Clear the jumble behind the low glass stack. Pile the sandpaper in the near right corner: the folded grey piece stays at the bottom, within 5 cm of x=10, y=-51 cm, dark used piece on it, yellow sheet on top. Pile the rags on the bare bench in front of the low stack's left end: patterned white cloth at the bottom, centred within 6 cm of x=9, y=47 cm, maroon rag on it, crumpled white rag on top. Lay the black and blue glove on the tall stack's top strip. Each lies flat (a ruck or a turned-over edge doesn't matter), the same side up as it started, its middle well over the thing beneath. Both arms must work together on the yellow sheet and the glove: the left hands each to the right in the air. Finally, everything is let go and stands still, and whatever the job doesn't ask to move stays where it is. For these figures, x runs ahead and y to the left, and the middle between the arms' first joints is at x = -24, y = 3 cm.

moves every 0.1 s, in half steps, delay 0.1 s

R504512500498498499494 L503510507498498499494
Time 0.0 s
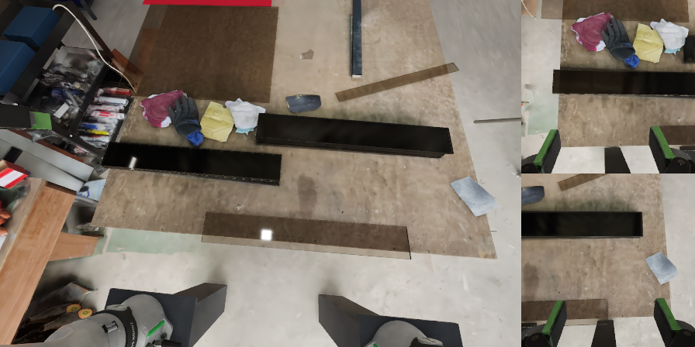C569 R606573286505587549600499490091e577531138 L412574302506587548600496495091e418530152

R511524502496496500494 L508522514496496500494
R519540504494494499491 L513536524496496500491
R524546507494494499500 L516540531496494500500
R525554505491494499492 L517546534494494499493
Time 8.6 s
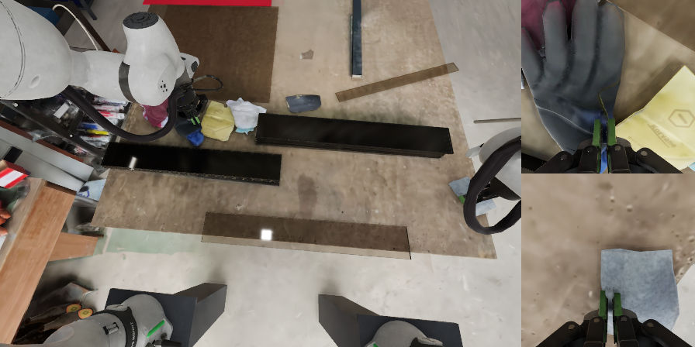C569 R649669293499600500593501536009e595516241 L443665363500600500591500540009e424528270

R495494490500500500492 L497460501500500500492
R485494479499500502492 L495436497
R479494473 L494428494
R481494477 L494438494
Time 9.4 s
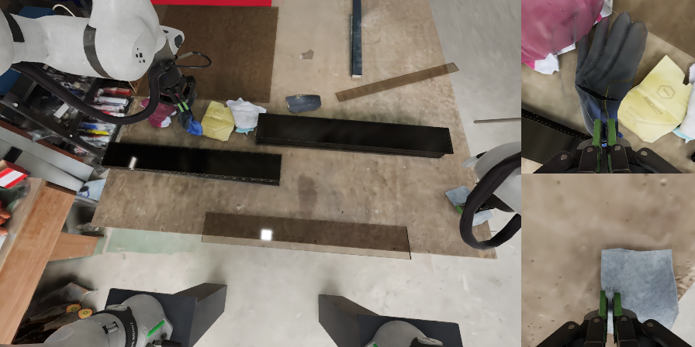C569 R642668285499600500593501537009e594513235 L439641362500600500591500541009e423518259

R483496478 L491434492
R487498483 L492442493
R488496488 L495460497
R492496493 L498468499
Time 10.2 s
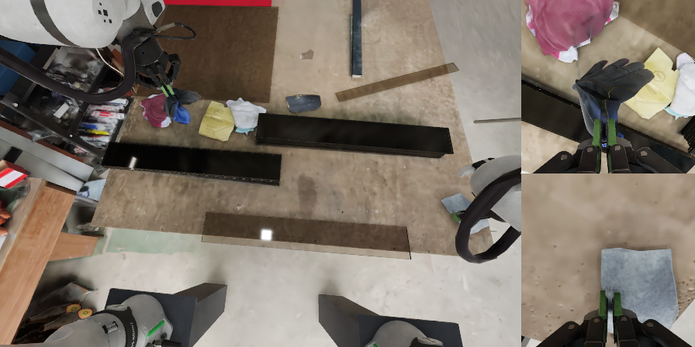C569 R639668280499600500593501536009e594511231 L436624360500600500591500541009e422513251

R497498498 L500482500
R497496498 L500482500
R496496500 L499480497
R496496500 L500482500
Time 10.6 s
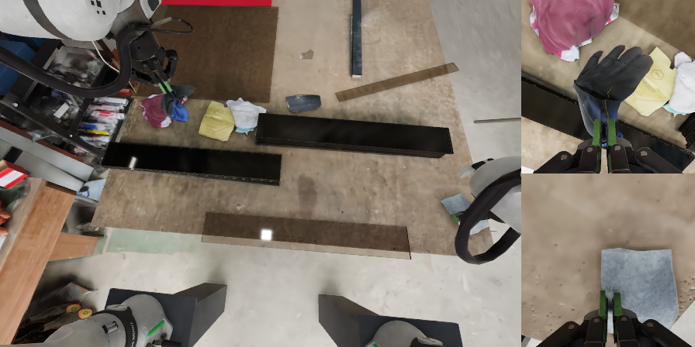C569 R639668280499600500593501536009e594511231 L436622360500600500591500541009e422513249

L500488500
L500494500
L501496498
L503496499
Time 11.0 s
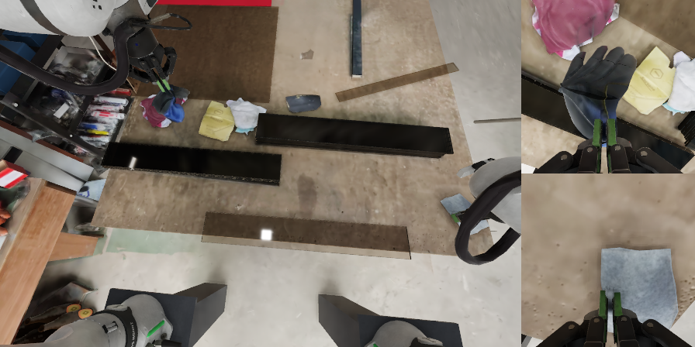C569 R638668280499600500593501536009e594511231 L436621360500600500591500541009e422512249

L503496499
L503496499
hold
hold
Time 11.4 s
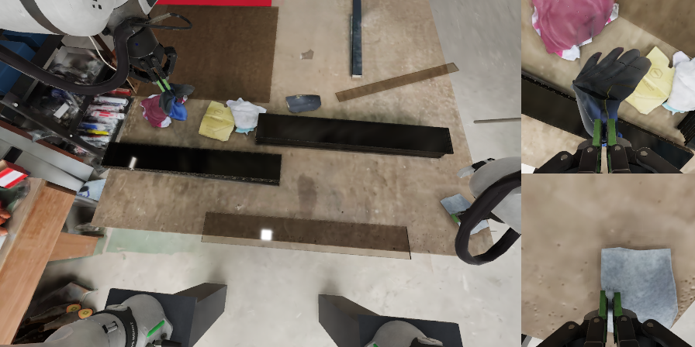C569 R638668280499600500593501536009e593511231 L436620360500600500591500541009e422512249

hold
R500500500500500500523 L514496499497496498492
R500500500500500500523 L528492496493494496492
R500500500500500500523 L548488494489492491492
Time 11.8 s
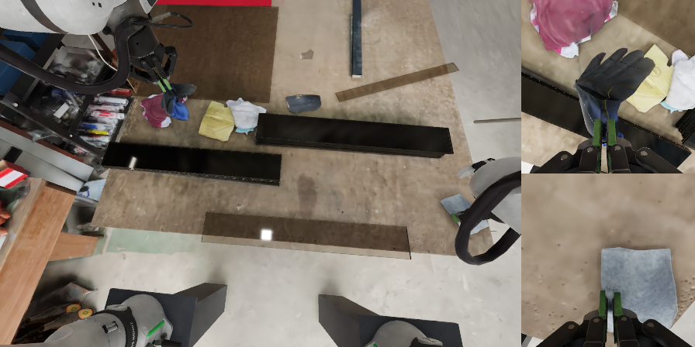C569 R638668280499600500593501536018e593511230 L439619359501600498591500543009e422513249

R500500500500500500514 L558486493487488490492
R491484504501500505505 L564486494486488489492
R483468509503500511500 L569484495486488489492
R472446516503500518500 L569484495484486488492
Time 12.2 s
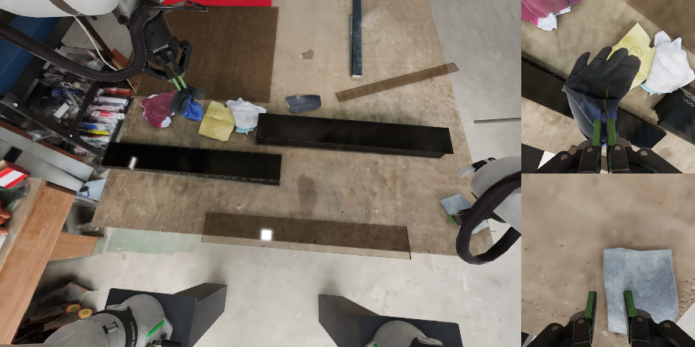C569 R637666280497600500593503536033e594510228 L451617358509599490587497549009e423514252

R471440517502500520500 L565484492484486488492
R483462513502500513500 L539490498492492493492
R484464511502500513500 L534492497494494494492
R474458512501500517500 L541490494490490494492
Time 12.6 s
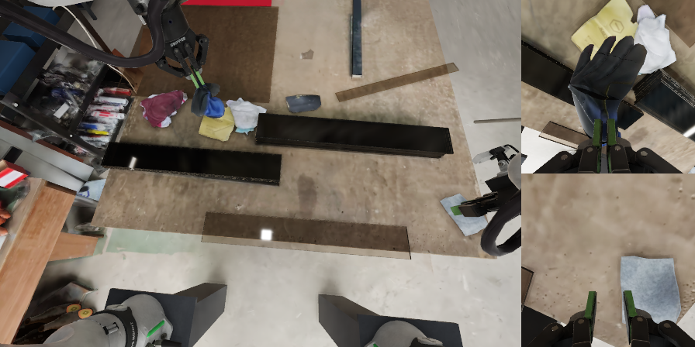C569 R632656283485599502592513536033e595506215 L462614356518597482582496557009e425516256

R470446519503500518500 L545490495488492493492
R469448521505500519500 L548490498489492491492
R463458520502500520500 L554488495487488490492
R471466522502500515500 L543490495490492494492
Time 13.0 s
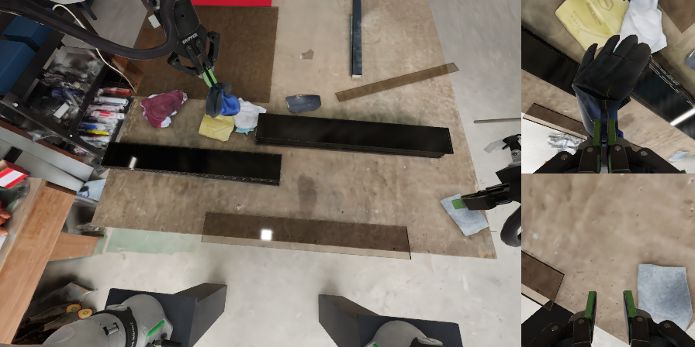C569 R624645287471595504589526537033e595505209 L473611354526593475577495563009e426518258

R468468525504500516507 L546490497490492494492
R454470526504500521507 L555488493487486490492
R442464538504500524510 L571484491485486486492
R446468540504500521505 L571484491486486489492
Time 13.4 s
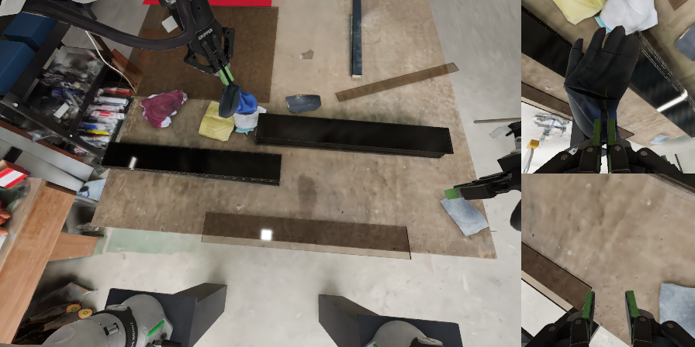C569 R615638293458590507585537537039e595505208 L485608352535589469572496570009e427521261

R446476535504500521505 L567484493486486489492
R445476537504500521500 L567484493486488489492
R446472540504500521506 L565484492484488488492
R444472539504500521500 L561486495486488489492
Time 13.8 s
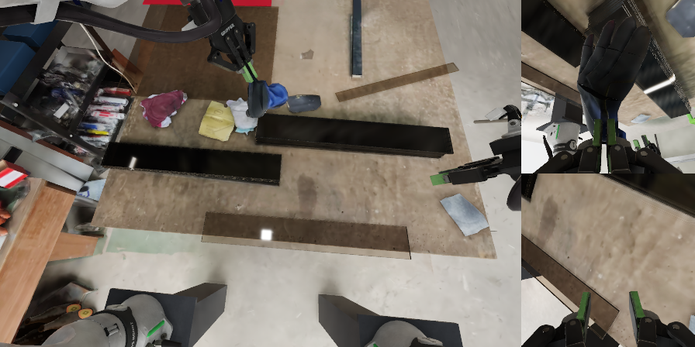C569 R603632299445583508579549538045e594505210 L499604350545581463564498577009e429523264

R447474538504500521505 L549490497489490491492
R447476538504500521500 L539492498491492495492
R447474538505500522505 L519496500497496498492
R444474539505500522500 L506500501
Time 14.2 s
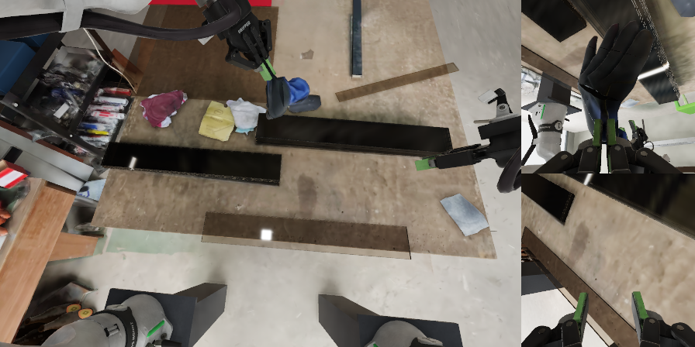C569 R592627306432573510570559539050e593506214 L508602349551577461560500580009e430525266

R447474538505500519506
R446474540505500519500
R444474539504500521505
R447474538504500521500
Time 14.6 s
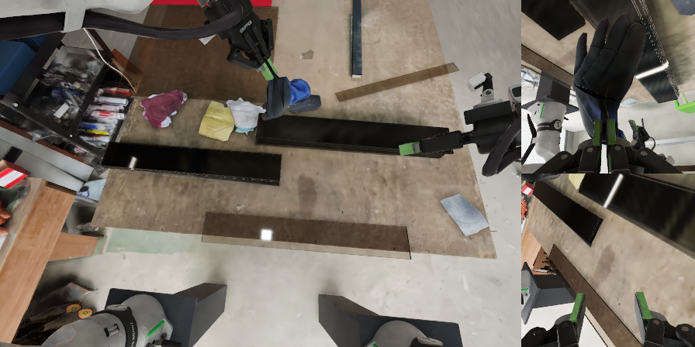C569 R581621312424563512562567541056e592506218 L507602349551577461560500580009e431525266

R446474540504500521505
R445472542505500522500
R446474540505500522505
R447476538504502521500
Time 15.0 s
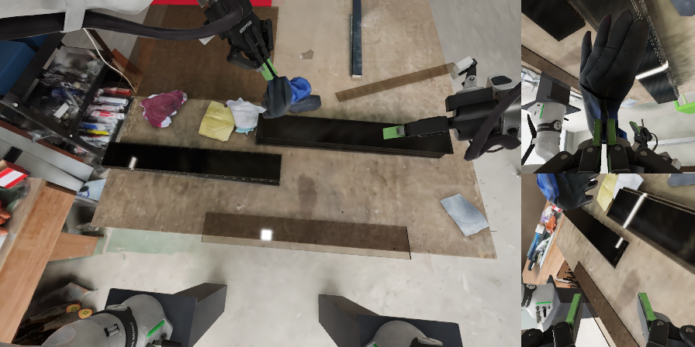C569 R568615320414549513549576543061e590508224 L507603349551577462560500580009e431525266

R445474537504500521506
R444474539504500521500
R448474541505500522500
R446476540507502520500
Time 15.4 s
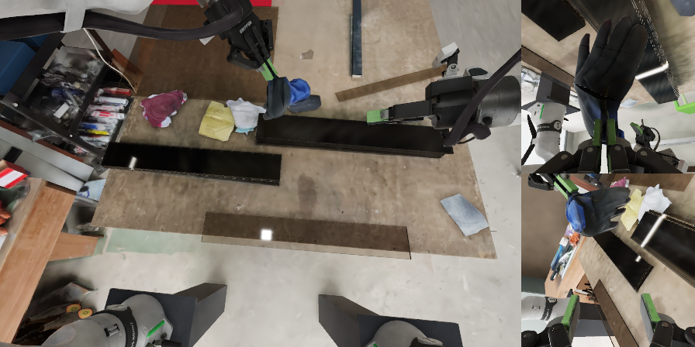C569 R557609327407535514537582544067e588510230 L507603349551577462560500580009e431525266

R443480536504502521500
R441484537504500521500
R443492536504500521500
R450496533506502517500
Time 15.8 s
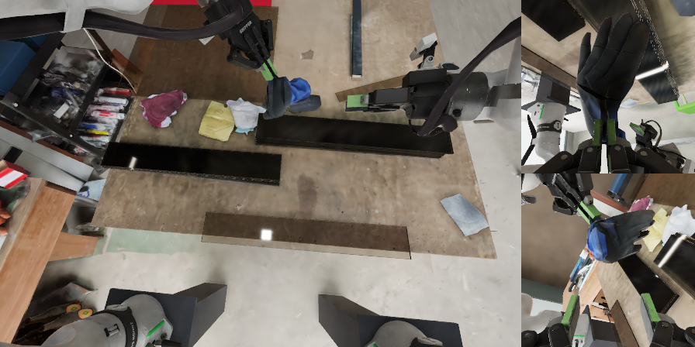C569 R545605334403520515525585546067e586513236 L507603349551577462560500580009e431525266

R463498522504502512500
R471498517503500511500
R475498518503500511500
R475502518502502508500
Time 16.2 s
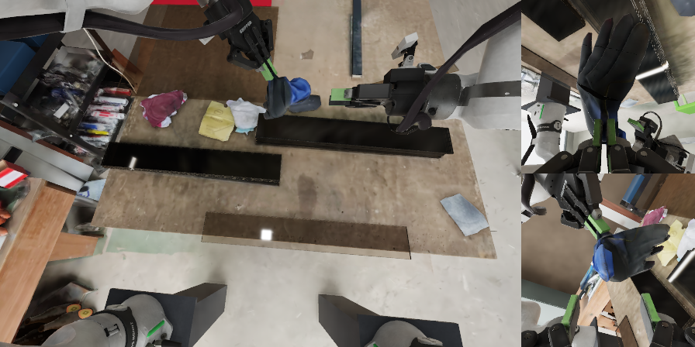C569 R538605337402513515519586548067e584515240 L507603349551577462560500580009e431525266

R482502515503502507500
R489498510
R491502511501500505500
R487502511
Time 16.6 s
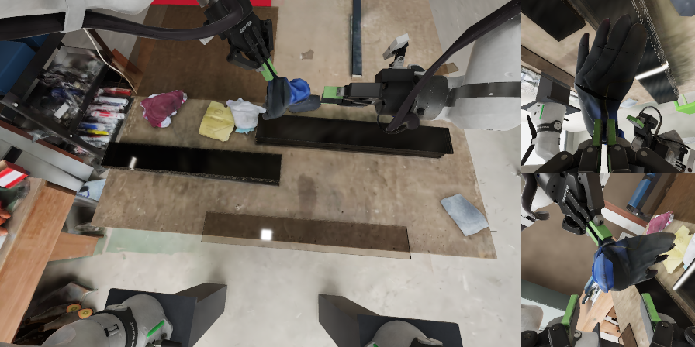C569 R535605338402509515515586548067e583517243 L507603349551577462560500580009e431525266

R486500512501502505500
R487500511501502505500
R490500508
R494502506
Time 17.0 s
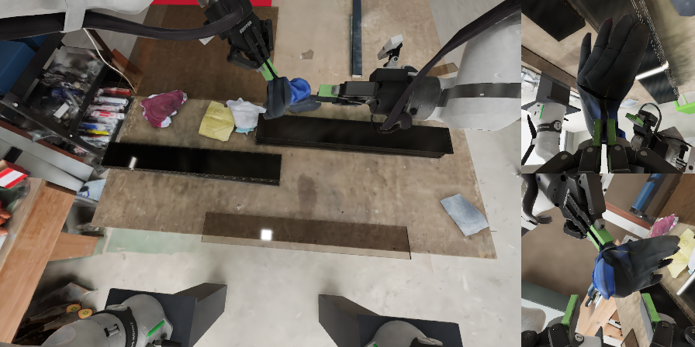C569 R532605339401506515513587548067e582518244 L507603349551577462560500580009e431525266

R499500506
R499500506
R499500506
R500502504
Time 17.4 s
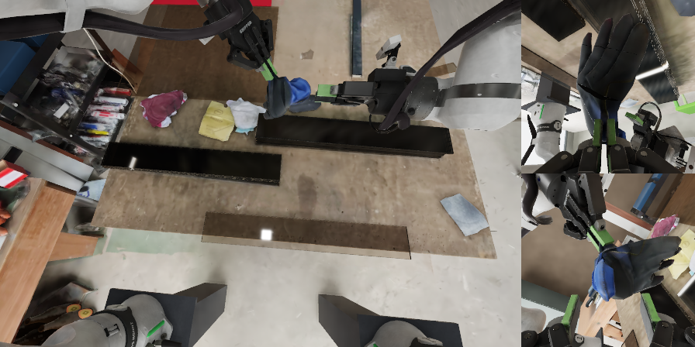C569 R532605340401505516512587548067e582518245 L507603349551577462560500580009e431525266

hold
hold
hold
hold
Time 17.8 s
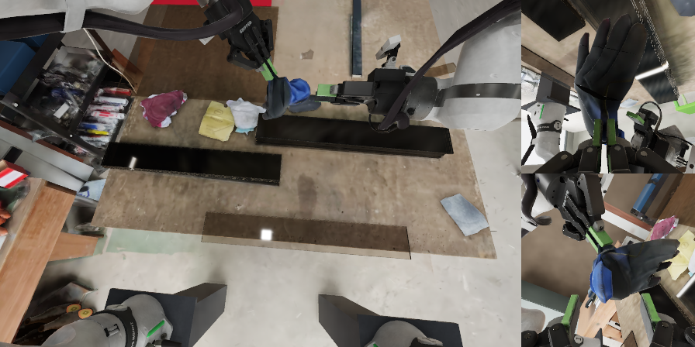C569 R532605340401505516512587549067e582518245 L507603349551577462560500580009e431525266

R487498502
R474498505
R458498508500500500495
R455498508500500500495
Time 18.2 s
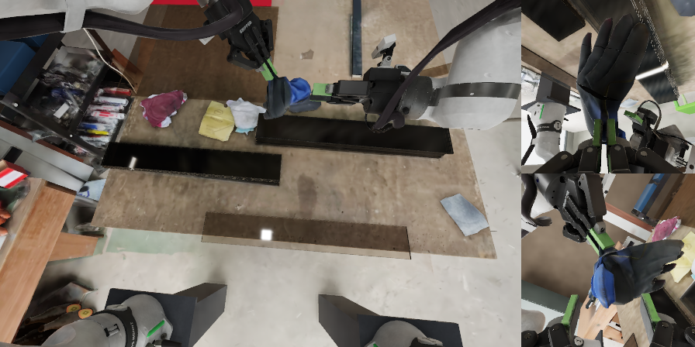C569 R527605341401505516512586549066e581518245 L507603349551577462560500580009e431525266

R474498505
R481500505
R481498505
R474500505
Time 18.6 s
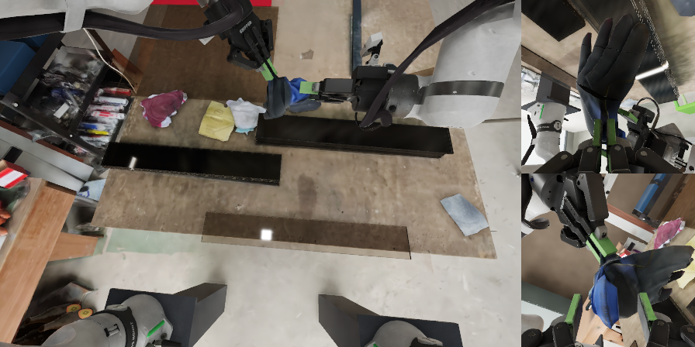C569 R522604342401505516512586549062e580518245 L507603349551577462560500580009e431525266

R479500504
R486500503
R489500503
R485500502
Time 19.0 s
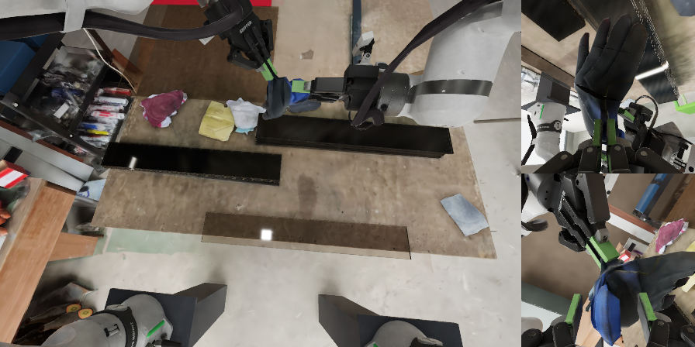C569 R518604342401505516512586549062e578518245 L507603349551577462560500580009e431525266

R484500504
R486500503
R493500503500500500460
R500500500500500500460
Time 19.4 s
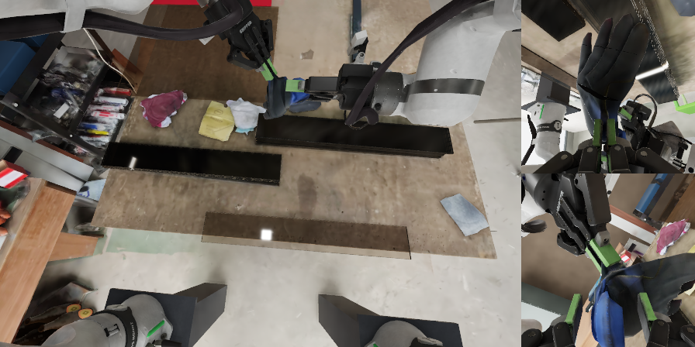C569 R515604343401505516512586549060e578518245 L507603349551577462560500580009e431525266

R502500501500500500460
R500500500500500500460
R500500500500500500460
R500500500500500500469
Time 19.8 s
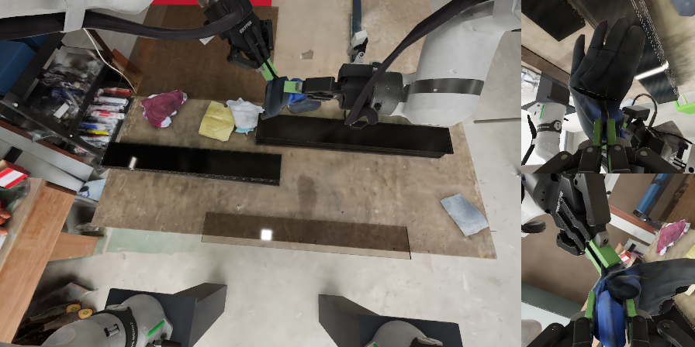C569 R516604343401505516512586549027e578518245 L507603350551577462560500580009e431525266

R500500500500500500478
R500502500500500500479 L504498498
R500502500500500500479
R498502499500500500480
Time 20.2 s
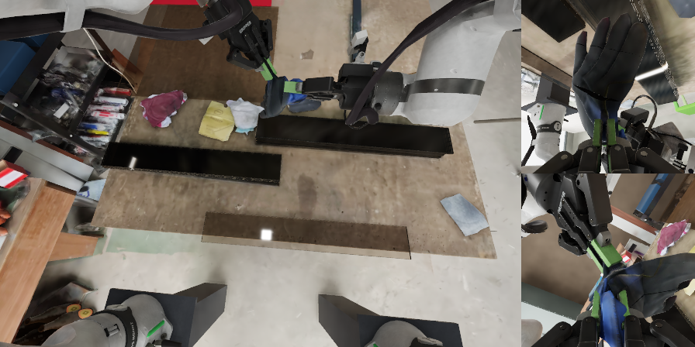C569 R516604343401504516512586549021e578518245 L507603350551577462560500580009e431525266

L501498498498500499528
L501498498498500499528
L501496498498500499528
R502496501 L492504505502498501517
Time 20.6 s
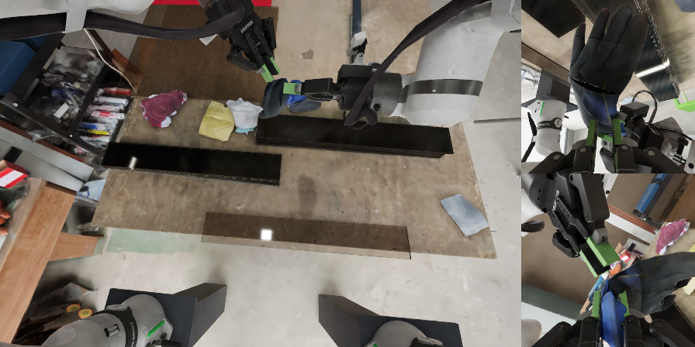C569 R515605343401505516512586549021e578518245 L508602349552576461560500580029e431525266

R511496504494502494490 L483498509502500504508
R519498507487504490490 L476488509
R529498510481506484490 L465478512504504505500
R533500511476506481490 L457478514506504506500
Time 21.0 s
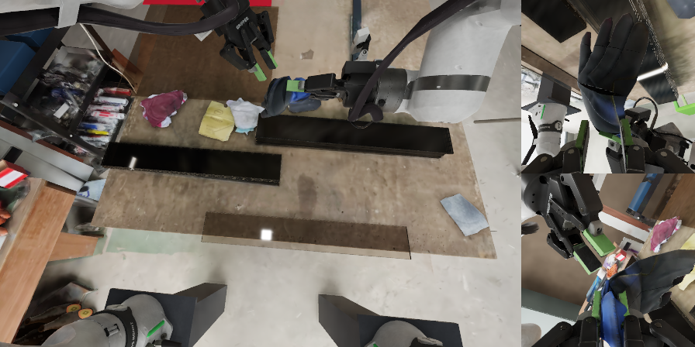C569 R518604345402510518517589543020e578517243 L505601351550578462560500580037e430525266

R539502512474506477490 L451490515508504507500
R538500514474506477490 L447496515508504507500
R540500515472508476490 L441512513507504509500
R538504514471508478490 L442522512507504509500
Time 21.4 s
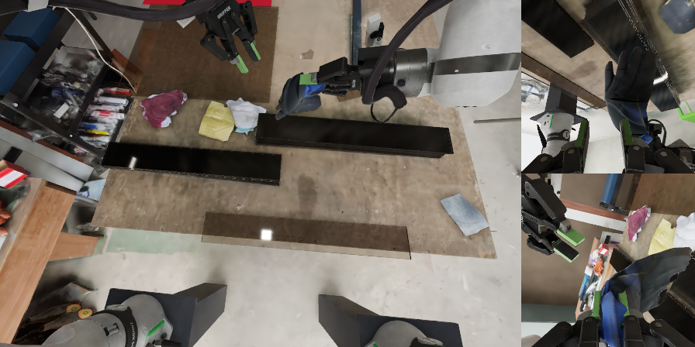C569 R528605348407531519535591521020e579514239 L493599354545583465563499578037e428524265

R540500515471508478490 L443534510508506507500
R540502515472506476490 L443536510508504507500
R543504514474506477490 L441536509508504507500
R541506513475506480490 L443536510508504507500
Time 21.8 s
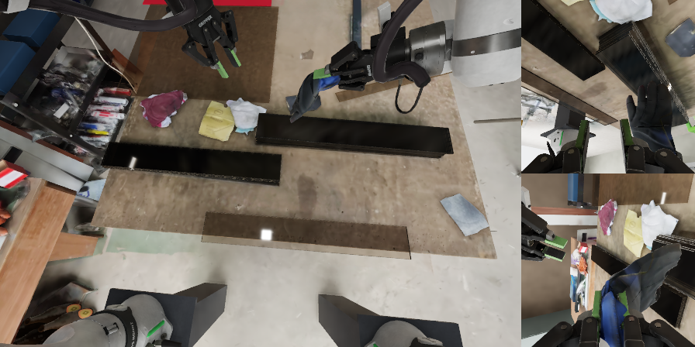C569 R536605351414549516550587501020e580514238 L481606357539586468566498575037e426523265

R545516506481504484490 L443538510508504507500
R546526504488502488490 L442538512508504507500
R548534498493502496490 L443536510509504508500
R551540496 L443534510509506508500
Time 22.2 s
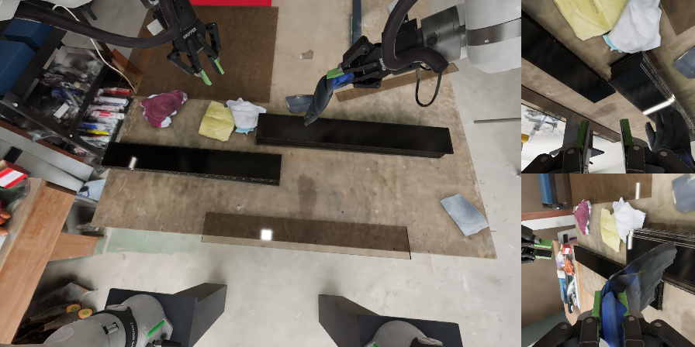C569 R546610352419558514557582491020e581515240 L469614359534590472568498573037e424523264

R552542494 L442536507508506507500
R551542493 L440536511507504509500
R548540494 L442538512508504507500
R548542494 L444536511508504507500
